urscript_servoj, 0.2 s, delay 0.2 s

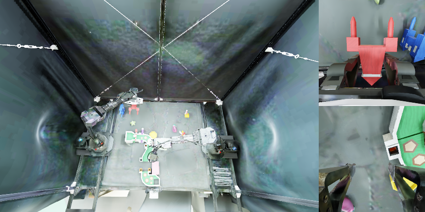R joints 3 28 -9 -5 75 -66, -5 -11 71, 11 -7 -99, 32 95 -3, 49. L joints 48 12 6 6 68 -45, 316 210 116, 9 5 -99, 0 100 5, 41. Camera -234 9 1226, 45 -1 -90, 2 -100 2
servoj([0.0554, 0.4871, -0.1619, -0.0939, 1.3173, -1.1489]) # right
rq_move(62) # right
servoj([0.8446, 0.2144, 0.1060, 0.1025, 1.1905, -0.7797]) # left
rq_move(94) # left

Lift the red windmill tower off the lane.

servoj([0.1219, 0.5941, -0.3905, -0.0999, 1.4280, -1.0314]) # right
rq_move(57) # right
servoj([0.8960, 0.2961, 0.1768, 0.0549, 1.0113, -0.7261]) # left
rq_move(255) # left
